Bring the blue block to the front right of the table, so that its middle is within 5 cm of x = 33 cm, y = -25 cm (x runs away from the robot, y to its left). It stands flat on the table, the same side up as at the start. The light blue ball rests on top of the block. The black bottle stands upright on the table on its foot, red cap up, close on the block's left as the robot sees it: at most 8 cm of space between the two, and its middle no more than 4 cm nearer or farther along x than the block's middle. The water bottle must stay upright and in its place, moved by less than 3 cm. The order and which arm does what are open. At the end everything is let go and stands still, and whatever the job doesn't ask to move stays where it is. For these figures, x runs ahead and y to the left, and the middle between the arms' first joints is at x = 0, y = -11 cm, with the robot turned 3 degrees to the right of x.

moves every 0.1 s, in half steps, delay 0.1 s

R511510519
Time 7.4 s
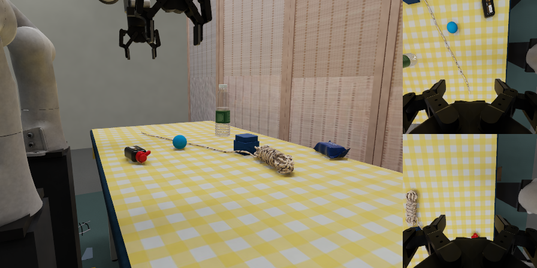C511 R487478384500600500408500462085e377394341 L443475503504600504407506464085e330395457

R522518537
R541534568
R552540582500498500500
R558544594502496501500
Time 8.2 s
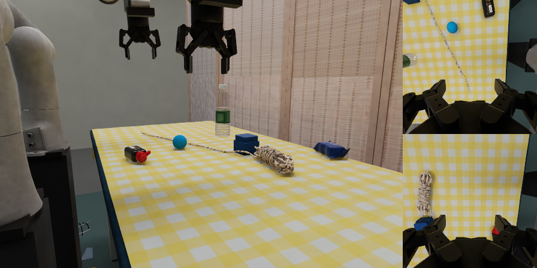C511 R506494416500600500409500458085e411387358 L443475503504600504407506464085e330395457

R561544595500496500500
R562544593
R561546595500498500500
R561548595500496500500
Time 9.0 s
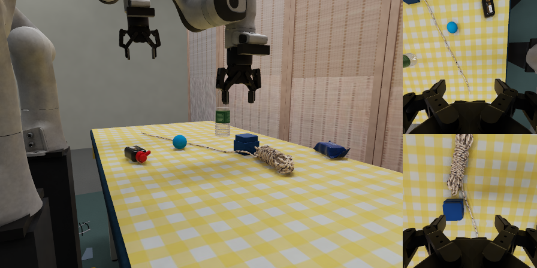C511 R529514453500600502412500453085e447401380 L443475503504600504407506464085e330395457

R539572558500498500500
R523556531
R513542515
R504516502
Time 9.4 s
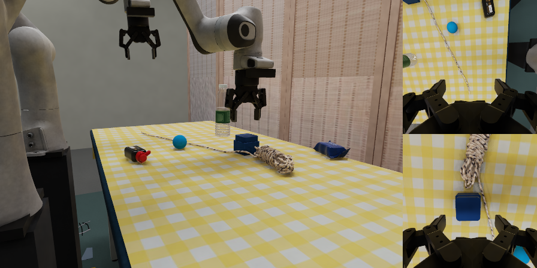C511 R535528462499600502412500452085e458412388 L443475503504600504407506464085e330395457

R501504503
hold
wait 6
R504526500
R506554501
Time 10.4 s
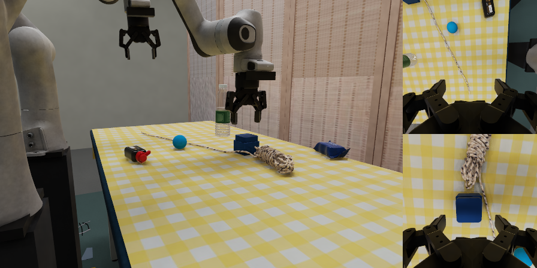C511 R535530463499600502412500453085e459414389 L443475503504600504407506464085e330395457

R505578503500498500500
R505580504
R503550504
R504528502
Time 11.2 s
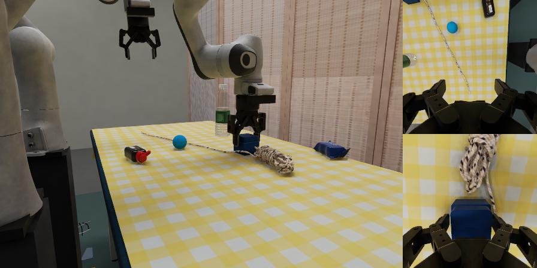C511 R536546463500600501412500452068e464421393 L443475503504600504407506464085e330395457

R500500500500500500460
R500502500500500500460
R500502500500500500460
R500500500500500500460
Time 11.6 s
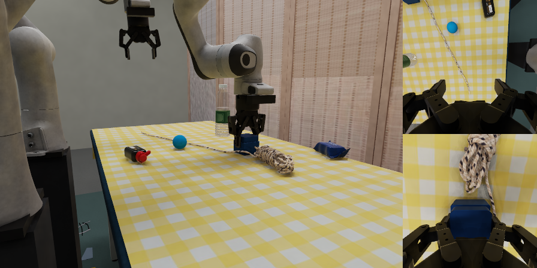C511 R536546463499600501412500452058e463421393 L443475503504600504407506464085e330395457

R500476500
R500450500
R481416484
R459406470
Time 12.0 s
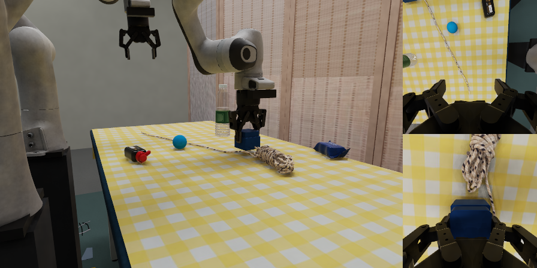C511 R536540463500600501412501452058e461417391 L443475503504600504407506464085e330395457

R426436441502502501490
R409470426502504501490
R396498416
R397498418502504501490
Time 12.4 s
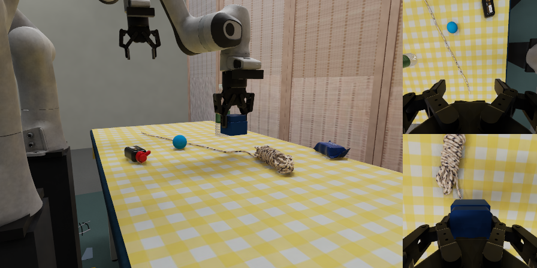C511 R521529450500600501412500453058e449403382 L443475503504600504407506464085e330395457

R399496419
R400496417503504499490
R400498417
R398498416502504501490
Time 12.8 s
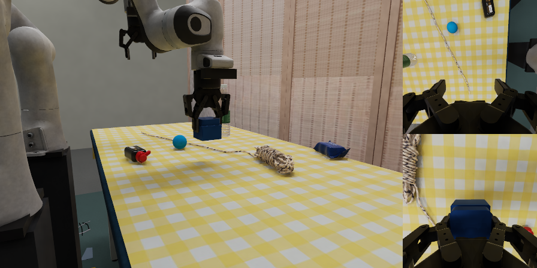C511 R501529433500600501410500456058e434393373 L443475503504600504407506464085e330395457

R404512422
R411526427501502498490
R439558451
R463576471
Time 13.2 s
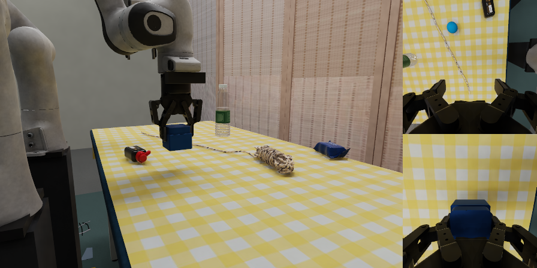C511 R481533417500600501409500458058e422388366 L443475503504600504407506464085e330395457

R492566494
R503546499
R506518501
R500514500
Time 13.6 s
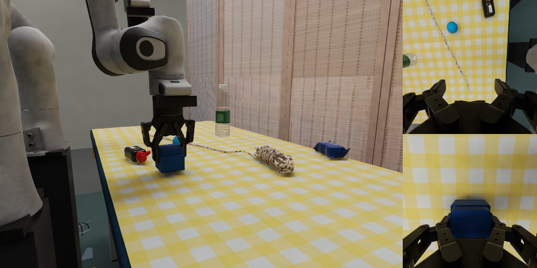C511 R479545415500600502409501458058e430391370 L443475503504600504407506464085e330395457

R500510500
hold
hold
hold
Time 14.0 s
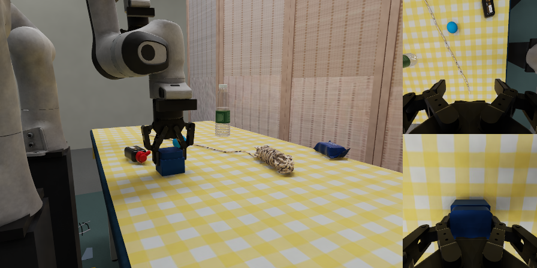C511 R479546415500600502409501458058e432392371 L443475503504600504407506464085e330395457

hold
hold
R500498500499502502527
R500498500500502500527
R500498500500500500527
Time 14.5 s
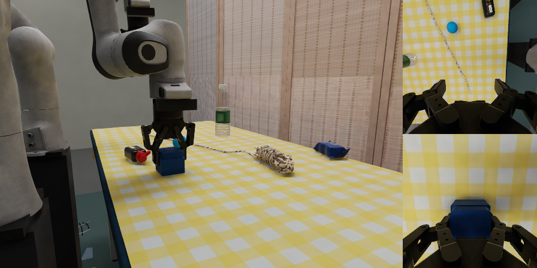C511 R479546415500600501409500459062e432392371 L443475503504600504407506464085e330395457

R498500499500500500520
R499478497500500500512
R500456500
R494428504507496503500
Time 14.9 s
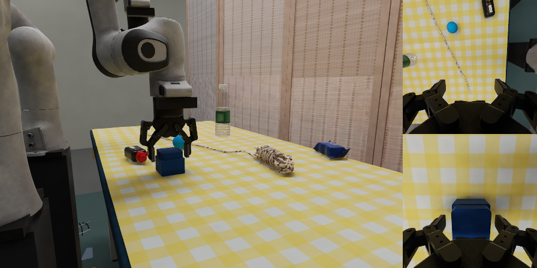C511 R479544415500600502409501458085e429391370 L443475503504600504407506464085e330395457

R487420509514494509500
R466442526526490515500
R446466543531484519500
R431498556536482522500
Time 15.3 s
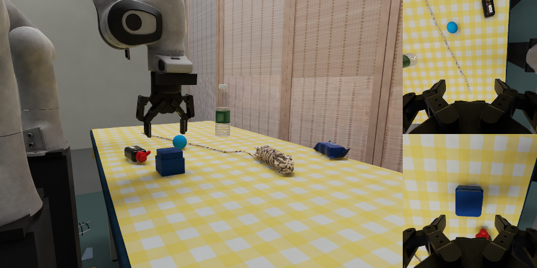C511 R475530419493599514412500453085e414387362 L443475503504600504407506464085e330395457

R434508560538482522500
R436514560539484525500
R440518558535484525500
R461518541524488516500
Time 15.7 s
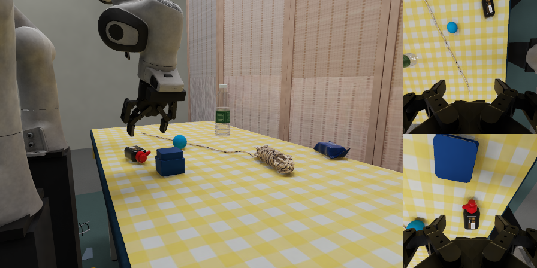C511 R460531430473589537419500441085e416387363 L443475503504600504407506464085e330395457

R478522527512494508500
R490514511
R497504505
R504498502
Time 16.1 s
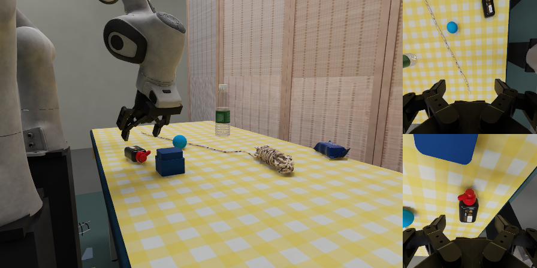C511 R455535435466584542422500438085e421389368 L443475503504600504407506464085e330395457

hold
hold
hold
R493524510500506500485
R485548522500510500485
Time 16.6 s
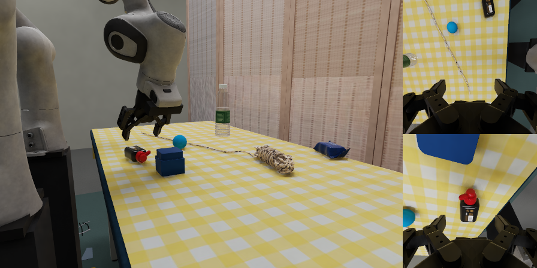C511 R455535435466584543421500438083e422389370 L443475503504600504407506464085e330395457

R478568532501508498488
R480566537
R489542528
R494526517
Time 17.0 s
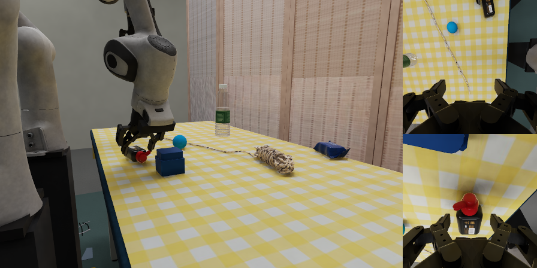C511 R451547441468584544419500442070e429393380 L443475503504600504407506464085e330395457

R498508508500502500460
R498502504500502500460
R499500502500500500460
R499500502500500500460
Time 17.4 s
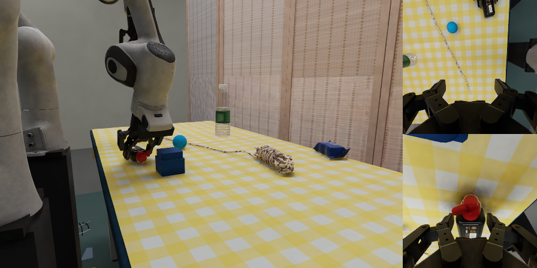C511 R451549442468584545418500443053e431395383 L443475503504600504407506464085e330395457

R499500502500500500460
R499500502500500500460
R499500502500500500460
R499478502497500496460
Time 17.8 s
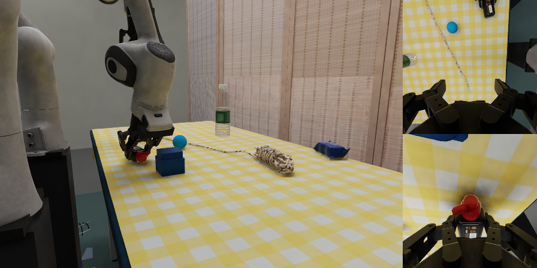C511 R451549442468584545418500442044e430395383 L443475503504600504407506464085e330395457

R502456501495500496490
R499446497479494483490
R499454493464490474490
R497464496455490468490
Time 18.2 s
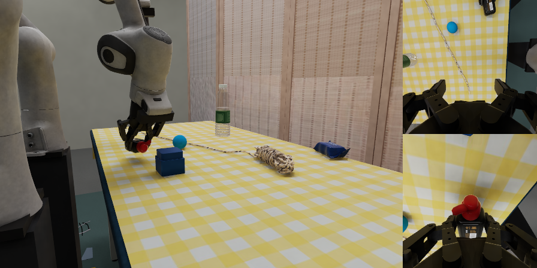C511 R451541442475590536420501440044e424391377 L443475503504600504407506464085e330395457

R503464495455490468490
R518462484454490463490
R522456486450488456490e477490465
R530456483445486448490e482494476
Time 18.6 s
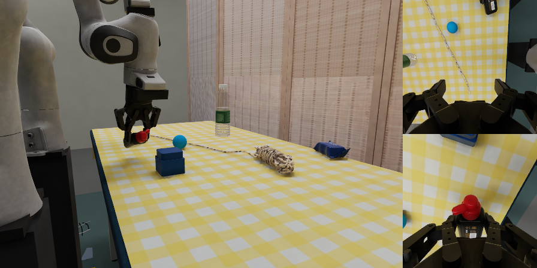C511 R451536442487598513424499435044e418389373 L443475503504600504407506464085e330395457

R543456478440486440490e488498492
R561464474439486433490
R575468473440486430490
R578478479447486430490
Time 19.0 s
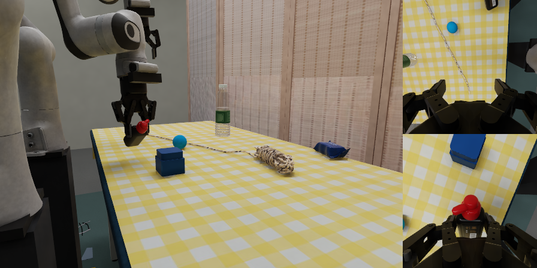C511 R454532439511598484430497429044e417389372 L443475503504600504407506464085e330395457

R570488487454486438490
R547504494465490452490
R535512488469492463490
R536514490469490459490
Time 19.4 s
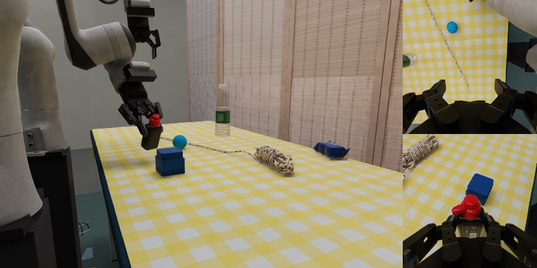C511 R465531436549577459436500423044e422394385 L443475503504600504407506464085e330395457

R529522496469490459490
R519532498480494473490
R513534500493498488490
R513520502
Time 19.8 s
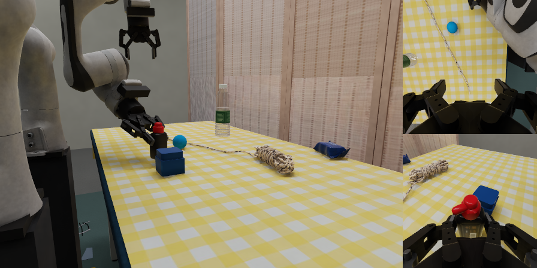C511 R468537435567555450441499420044e426403400 L443475503504600504407506464085e330395457

R507512499
R502508501
R504500500
R504500500
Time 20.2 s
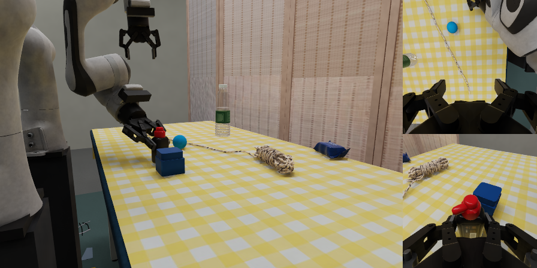C511 R469539435567555450441500419044e427405402 L443475503504600504407506464085e330395457

R504500500
R504500500
R504500500
hold
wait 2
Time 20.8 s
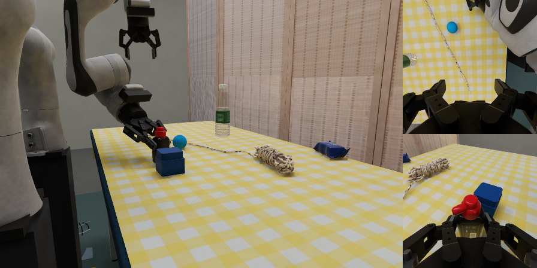C511 R470539435568555451441500419044e428405402 L443475503504600504407506464085e330395457

hold
R501500498500500500528
R500500500500500500528
R500500500500500500528
R500498500500500500521
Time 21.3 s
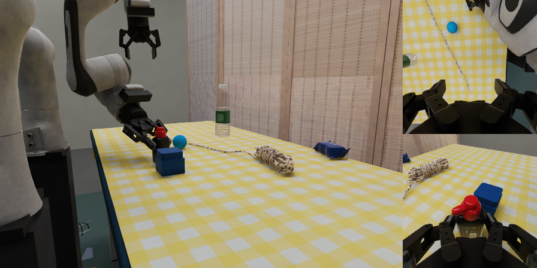C511 R470539435568555450441500419055e427405402 L443475503504600504407506464085e330395457

R483486512500500500512
R466472526
R445450536506500507513
R440440538510500516513
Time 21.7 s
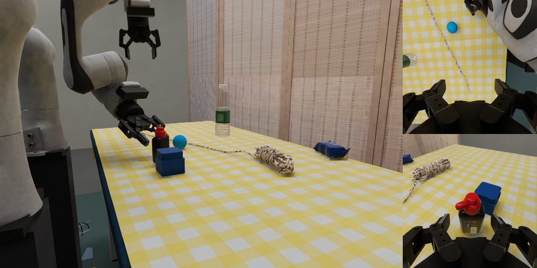C511 R465536439568556451441501419073e425403401 L443475503504600504407506464085e330395457

R472442531515500525510
R501454525518502528500
R532478544525502536500
R541490568530500541500
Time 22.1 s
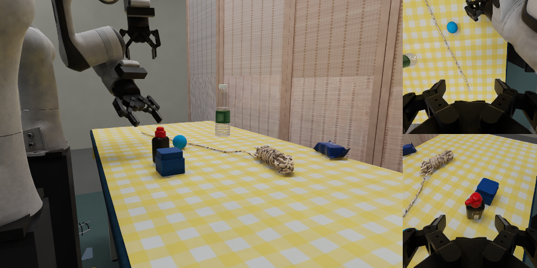C511 R461525447556572460441501419085e422396390 L443475503504600504407506464085e330395457

R544494580530500543500
R542496580528500544500
R540496583530500545500
R542498584530500543500
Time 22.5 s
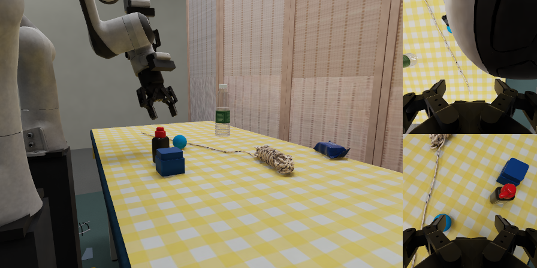C511 R471523464530593479441501420085e427395386 L443475503504600504407506464085e330395457

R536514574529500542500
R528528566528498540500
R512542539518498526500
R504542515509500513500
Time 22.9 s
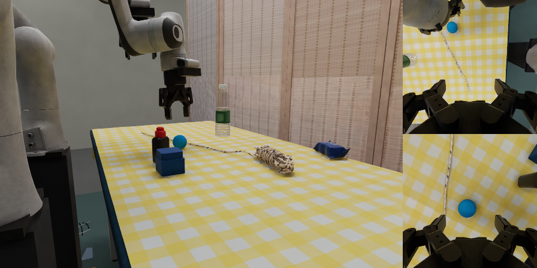C511 R479528478503600499440501420085e437400389 L443475503504600504407506464085e330395457

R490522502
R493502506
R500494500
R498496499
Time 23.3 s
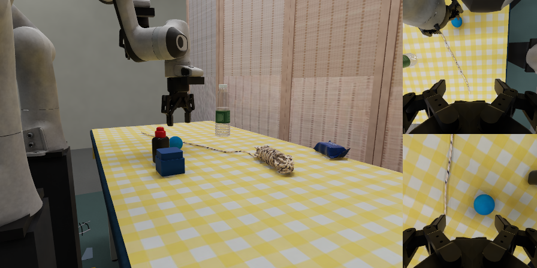C511 R479532479500600501441501420085e441402391 L443475503504600504407506464085e330395457

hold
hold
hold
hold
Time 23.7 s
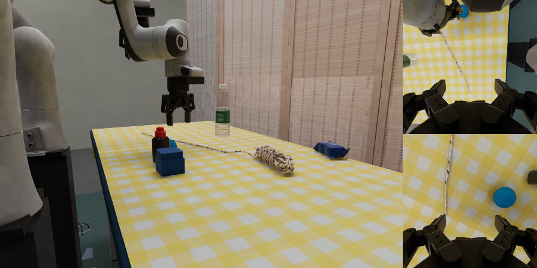C511 R479532479499600501440501420085e441402391 L443475503504600504407506464085e330395457

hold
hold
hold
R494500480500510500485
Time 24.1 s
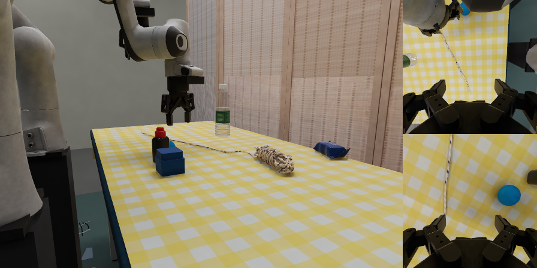C511 R479532479499600501440500420085e440401389 L443475503504600504407506464085e330395457

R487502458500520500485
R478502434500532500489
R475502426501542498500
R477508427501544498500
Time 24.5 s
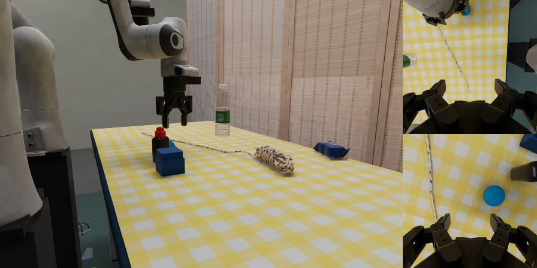C511 R476532469499600501426499432070e437398386 L443475503504600504407506464085e330395457

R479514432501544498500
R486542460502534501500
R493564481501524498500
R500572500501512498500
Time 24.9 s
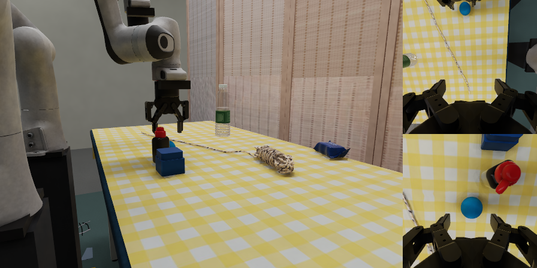C511 R472537457499600501410500456070e433395382 L443475503504600504407506464085e330395457

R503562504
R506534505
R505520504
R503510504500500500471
